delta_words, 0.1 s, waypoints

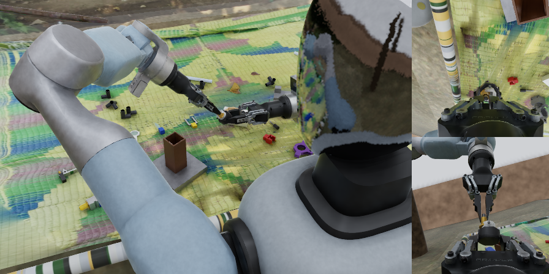R 53 680 852, -95 -2 -31, -30 24 92, 36. L 29 649 843, 70 71 7, -33 24 91, 11. Camera 883, 0 66 75, 100 0 0

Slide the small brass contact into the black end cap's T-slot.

R right 0 tipaway 0 close 36 L left 5 down 4 away 12 tipaway 0 close 11
